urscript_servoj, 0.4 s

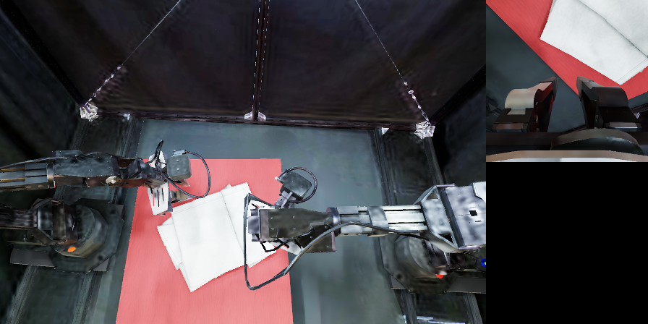R joints 4 18 -17 -13 95 127, 12 -41 194, 23 -11 -97, 54 84 3, 22. L joints 22 -26 51 -6 31 11, 106 175 142, 15 -54 -83, 97 26 1, 25. Camera -154 21 848, 45 1 -89, 6 -100 1
servoj([0.0708, 0.3091, -0.2899, -0.2253, 1.6627, 2.2251]) # right
rq_move(161) # right
servoj([0.3895, -0.4555, 0.8852, -0.1029, 0.5416, 0.1833]) # left
rq_move(148) # left

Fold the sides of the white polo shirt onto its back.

servoj([-0.0918, 0.3123, -0.2366, -0.1595, 1.6550, 2.4085]) # right
rq_move(162) # right
servoj([0.3794, -0.4451, 0.8992, -0.1035, 0.5364, 0.1743]) # left
rq_move(147) # left
